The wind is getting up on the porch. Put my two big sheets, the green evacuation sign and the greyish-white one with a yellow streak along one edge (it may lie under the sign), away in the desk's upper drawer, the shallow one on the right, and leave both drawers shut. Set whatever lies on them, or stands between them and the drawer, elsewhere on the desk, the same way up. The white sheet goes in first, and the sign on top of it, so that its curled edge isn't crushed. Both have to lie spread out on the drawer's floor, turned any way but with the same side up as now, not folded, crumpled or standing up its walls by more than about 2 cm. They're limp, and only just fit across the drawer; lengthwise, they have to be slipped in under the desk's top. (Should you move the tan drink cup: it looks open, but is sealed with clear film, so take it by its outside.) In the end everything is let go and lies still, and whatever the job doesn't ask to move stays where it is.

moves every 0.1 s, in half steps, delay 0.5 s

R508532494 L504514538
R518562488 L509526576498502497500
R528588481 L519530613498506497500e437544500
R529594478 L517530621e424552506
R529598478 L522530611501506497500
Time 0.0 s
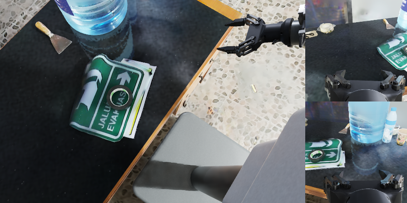C575 R554661347422557527534503594090e684594271 L459661211448558563578501563089e574618127

R529598478 L517524592499506496500
R527596479 L515530586498504497500e354496467
R527596479 L518536594496504498500
R523590484 L519534589497500495494
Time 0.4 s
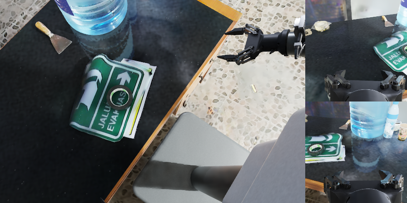C575 R557673344422556527534502594090e683595270 L460667226449560561577502563089e564624127

R518588488 L514526578497496495494e370524533
R512588492495510493488 L514528580494494495487e373530555
R507592495494518487488 L514530588493492493490
R492584498491524487476 L516534605493490493483
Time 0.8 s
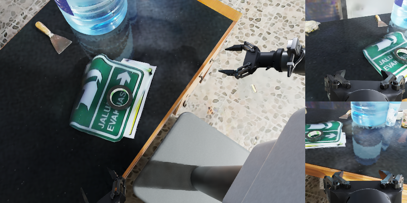C575 R562692340422556527534502594090e682599269 L462673245450562561578501562089e541627124

R486580505490526485482 L516540620493488493488e424570644
R478570507492526484476 L517542629492488491481e445566661
R478566507492524484484 L515544628490486492486
R478534503495514493490 L513540615491488494483
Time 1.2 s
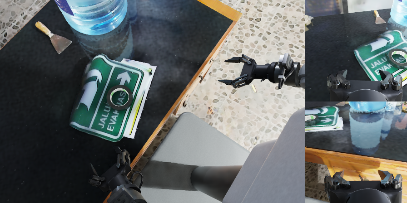C575 R567711338426560529538502592084e679608268 L465679261450566556575500567079e516634134

R484506501 L513540600492488491490e493524628
Re504498509 L502524552495492496494e484504569
Re505496511 L497508517
L498504497
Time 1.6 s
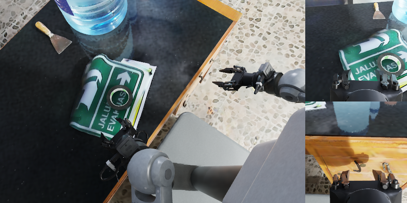C575 R567726340439570537553502585060e673619265 L468686281449572548568500573062e504647158

hold
hold
hold
hold
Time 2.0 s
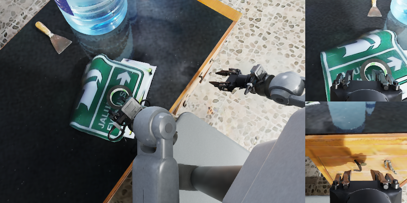C575 R564730340444573539559502581051e669624264 L470692301449576540562501578046e503654184

R488526508 L490524510
R475550517 L479546519
R465556524499500503500 L476558514e460482508
R460550527 L482558512e452480508
R466542525 L486550505
R467530523 L496546501
R480514514500500500460 L499526498499500498460
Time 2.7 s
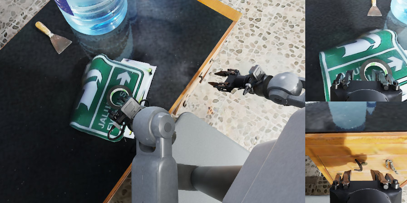C575 R563734341444573539558502581051e668626266 L469695302449576541563500578046e502653184

R490504507500500500460 L499510498499500498460e484492501
R497502502500500500460 L500502500500500500466e484492501
R504502509502500499475 L496500501499500503486
R504502509502500499475 L500500500500500500486
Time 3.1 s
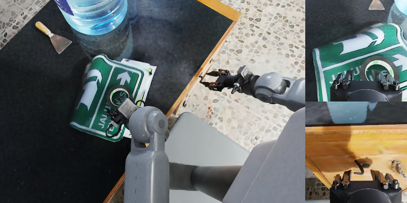C575 R557743345443573539558503581051e661634270 L466706304449576540562501578046e496651185

R504502509502500499475 L498500501500500500486
R531502489 L497478499
R559502469 L497458499
R584502450 L487442495
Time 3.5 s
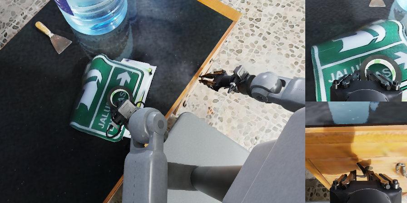C575 R554744345442573538558504582025e660636271 L466708304449576540562501578016e495650185

R591502445 L479442487e454472485
R593502444 L483462490e449468489
R593502444 L493482500
R593502444 L507498503
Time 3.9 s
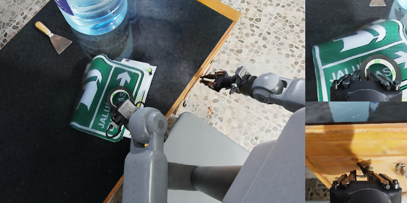C575 R557744343442572538557503582026e661634270 L466707304449576539562501578016e494649185

R594502446
R594502446e528442484 Le471478503
R595502445e525444488 Le463474503
R594502443 L496496501
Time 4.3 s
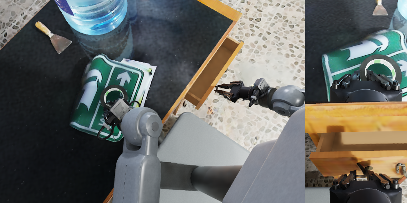C575 R573744332442572538557503582026e669624263 L462698302449576540562501579016e488645183

R593502444
R592502447
R590502448 Le473480504
R574502459 Le471476503
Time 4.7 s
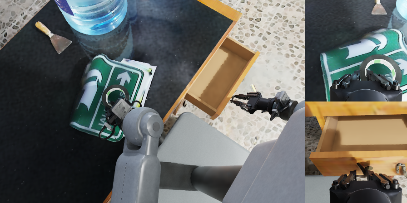C575 R589744320442572538557503582026e674613257 L463698302449576540562500578016e485644184

R559502469e507480500 L496498498
R534502489e506490505
R519502499
R509502506
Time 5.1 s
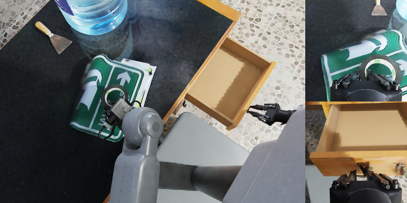C575 R605744308442572538557503582025e677605254 L463698302449576540562501578016e484642184

R509502506
R509502506
R509502506
R509502506
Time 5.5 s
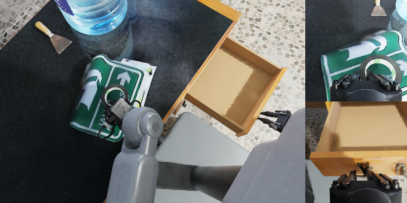C575 R614744302442572538557503582025e678601253 L463698302449576540563501578016e481640184

R509502506
R509502506
R508502504
R508502504
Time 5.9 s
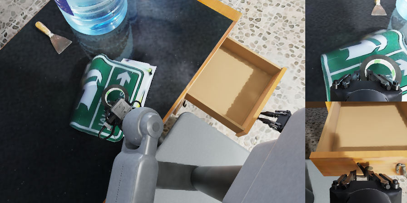C575 R614744302442572538557503582025e678601253 L463698302449576540562501578016e480639183

R509502506
R509502506
R508502504502502499520 L474496472
R509502506502502499520 L449492443
R506502505501502497517 L418488415
R499500498500500500505 L415486408
R505464487499496503500 L407490403500494500490
R518432476499494503500 L409494409500488500490
R492400488503482505500 L413500414500482500490
R457382505507470510500 L411504415500478500490
R423384521506460508500 L407508413500476500490
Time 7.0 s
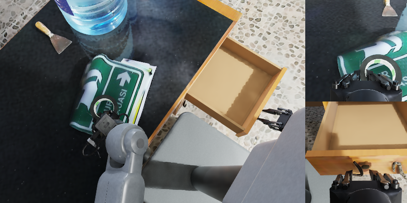C575 R615745303443573539558502581044e679600253 L452696289449576540563501578016e476633171

R414400520504456502500 L403508411498476501490
R390414524501448494500 L403510411498476501490
R382430522500442486500 L404512413500476500490
R364432527501438487500 L428524433499484498490
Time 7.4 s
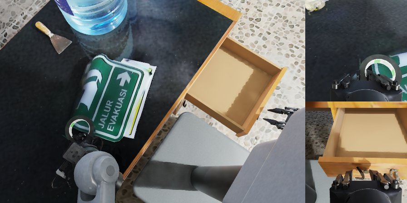C575 R615730301438570535551502586044e682588255 L433695271446576536555500584016e474624156

R363436526501436487500 L452532455498492501490e512508492
R357442532503436486500 L475538474e513516498
R351448536503436486500 L485544479
R359456538510434493500 L485544481
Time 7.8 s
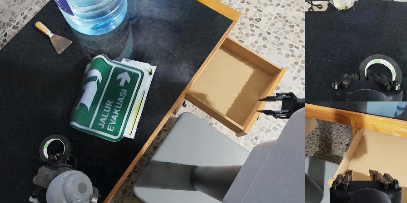C575 R601714304432571518527501596044e686576268 L417696256441576527542500591016e474619150

R373466541516434499500 L485546481
R401482536523432499500 L494532487
R413486535528430502500 L499514491
R419490531528430502500 L502504499499500498531
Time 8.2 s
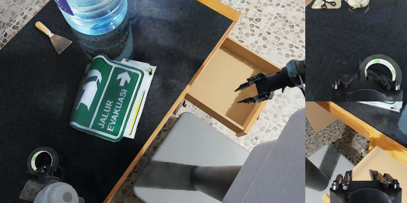C575 R574703310443581486480503598044e682576303 L406702246439576523536501593015e476619148

R420494532527430501500 L502504499499500498530
R420496532529428500500 L503468501500500500525
R421500537529428500500 L506432501500500500508
R418500536527430501500 L520418518
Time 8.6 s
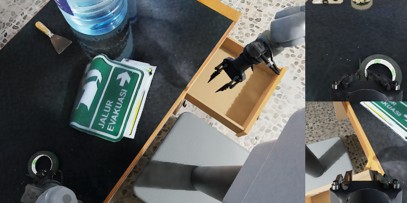C575 R553698317455585473439493579044e663579336 L403709244439576522535501594015e477620148

R421502540530432501500 L537430533
R423504536529432500500 L578470561501500497500
R423506536529432500500 L600498579499498496500e517562546
R419506538529432500500 L623516595502500492500e526580562
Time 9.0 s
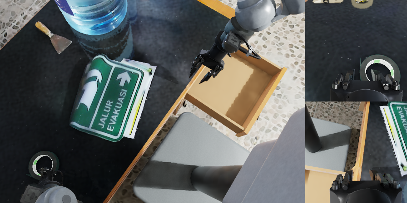C575 R538698323469590470409481538044e635571357 L404706243439577521535502594044e476619148

R423506536527432501500 L619518586501498494500
R421504537527432501500 L613516585501498494500
R421506537527434501500 L621520585500500493500
R418504536527434501500 L606518573e543566574
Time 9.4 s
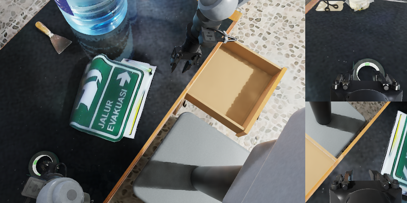C575 R525698331479595475403477493044e609563364 L410695247438576519533503594044e476618147

R422504534527434501500 L594516567499500496500e550560570
R423504533527438501500 L552512534
R428506530524440500500 L514504510
R459504514514466500500 L495504493
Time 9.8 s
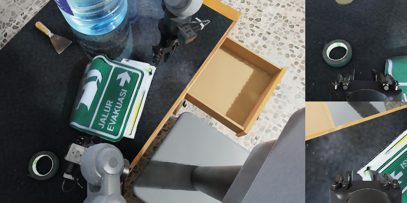C575 R508700341488599488423484439044e583559362 L437698268441579518531501595044e482635163

R489504502504492499500 L498504497
R503504498 L498504497
R504504499 L499502496
R503502501 L501502497
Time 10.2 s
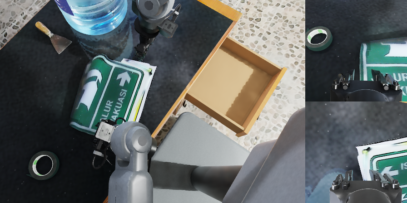C575 R493700350489599503460498409044e567558358 L452700279443580519531500595044e488644174

R503502501
hold
hold
hold
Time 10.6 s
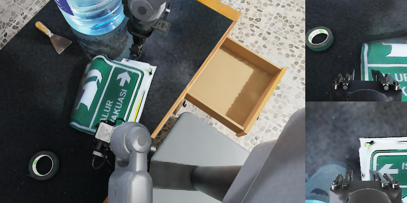C575 R489700351489599505468501405044e562558356 L452701278443580518531500595044e488644174

hold
L489526502500500500496
L481550504
L486554497
L498544497
L502524499497500499460e515510504
L503510498497500499460e512508504
L503502501500498500471
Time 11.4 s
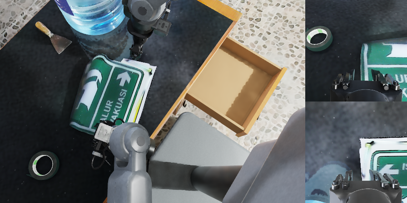C575 R489701351489599506468502405044e562558356 L450704279443580519531500595043e489644174

L502502499500498500491
L502502499500500500492
L500502500500500500492
L500500500500500500492
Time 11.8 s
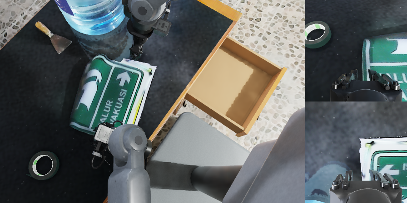C575 R489701351489599506468502405044e562558356 L449710278443580518531501595019e490645174

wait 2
L500478486
L499454470
L497458449
L499476438
L502492460e512492458
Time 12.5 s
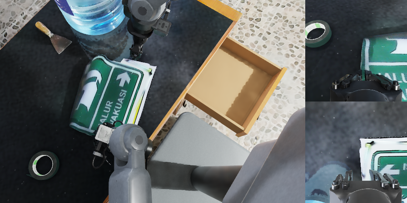C575 R489701351489599506468502405044e562558356 L449710278443580517530501595009e490645174

L503494493e512504489
L505496507
hold
hold
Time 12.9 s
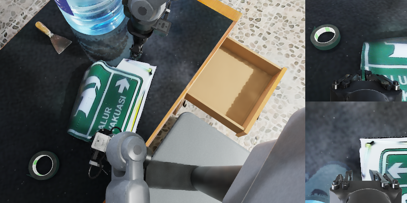C575 R489701351489599506468502405044e562558356 L448704270443580517530501595009e490643168

hold
hold
hold
hold
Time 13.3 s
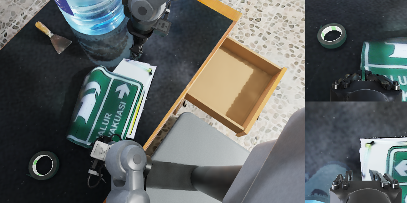C575 R489701351489599506468502405044e562559356 L449704267443580517530501595009e491642163

R498532497
R494566492499498498500
R499568491
R499552496e468526485
R496524501501500502460e479508490
R499508503502500499460
R503502508502500499467
R502502503502500499485
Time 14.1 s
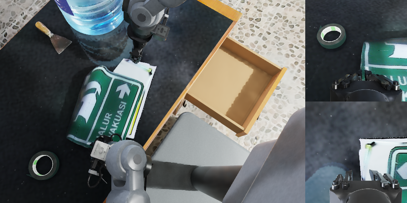C575 R489708350490599505469501405044e559563355 L449704267443580517530501595009e491642163

R500500500500500500491
R500500500500500500491
R501500502500500500491
hold
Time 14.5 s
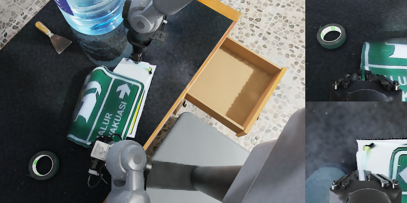C575 R488713349489599505469501405012e556565353 L449704267443580517530501595009e491642163

hold
R505484507
R508468512
R506456515
R502454518
R501470512e503470498
R498486508e495482493
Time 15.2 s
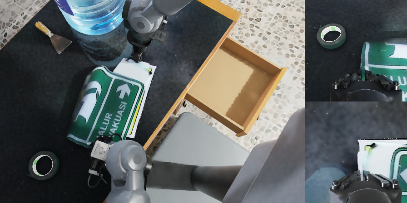C575 R488713350490599505470502405009e555565353 L449704267443580517530501595009e491642163

R497496502
R493496500
R493496500
R494496502
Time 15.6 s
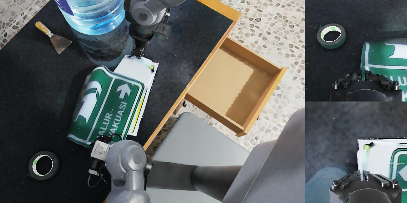C575 R491706351490599505470501405009e559560355 L449704267443580517530501595009e491642163

R494496502
R497496502
hold
hold
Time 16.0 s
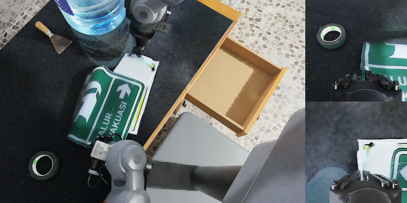C575 R491705352490599505470502405009e558559354 L449704267443580517530501595009e491642163

hold
hold
R540500512500514500491
R579500524499526498491
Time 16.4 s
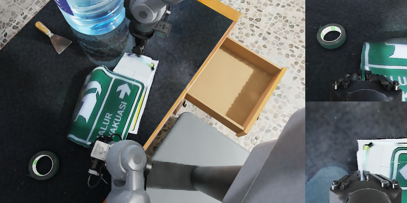C575 R490705352490599505470502405009e559558354 L449704267443580517530501595009e491642163

R622502533498534497491
R634500537499538498491
R637500527498544497491
R632500516498546497492
R609500503498552497492
